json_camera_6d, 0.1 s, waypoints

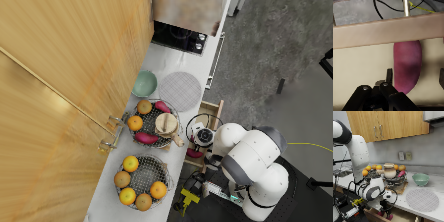R 201 185 1409, 7 21 98, -41 90 -17, 63. Camera 1510, 0 -27 -96
{"arm": {"position": [0.201, 0.185, 1.409], "rotation": [0.910, 0.388, -0.147, -0.409, 0.897, -0.166], "gripper": 0.063}}

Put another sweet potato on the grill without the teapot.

{"arm": {"position": [0.204, 0.188, 1.447], "rotation": [0.892, 0.428, -0.145, -0.448, 0.880, -0.159], "gripper": 0.063}}
